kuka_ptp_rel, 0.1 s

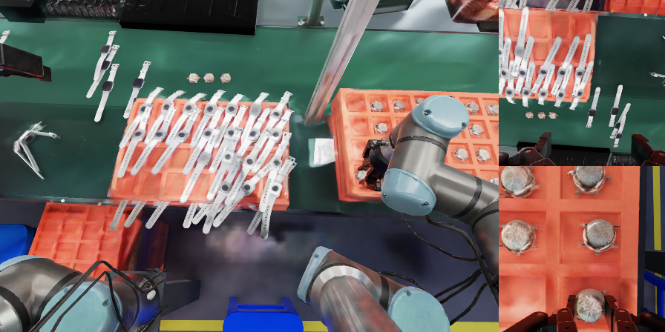R joints 64 -109 142 -126 -89 -114, 332 -312 79, 4 0 -100, -100 2 -4, 34. L joints 73 -127 111 -102 -82 -15, 368 370 416, 49 0 -87, -1 100 0, 88. Camera 76 -5 737, 39 1 -92, 1 -100 -1

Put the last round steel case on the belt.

R: PTP_REL {A1 -0.04, A2 -0.31, A3 -0.27, A4 0.65, A5 0.01, A6 -0.04}
R: GRIP(9.7)
L: GRIP(87.6)
